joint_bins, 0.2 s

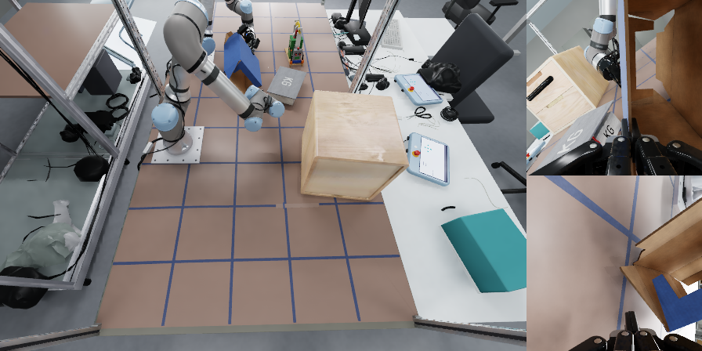R joints 83 -67 118 -107 -41 139, 437 -90 61, -27 81 -53, -16 50 85, 0. L joints -48 -113 -125 -117 37 -147, 401 258 129, 9 -99 -5, -79 -5 -61, 4. Camera 421 -1124 993, 3 49 -87, 100 -3 2

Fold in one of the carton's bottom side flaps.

128 129 128 127 128 128 0 128 128 128 128 128 128 1
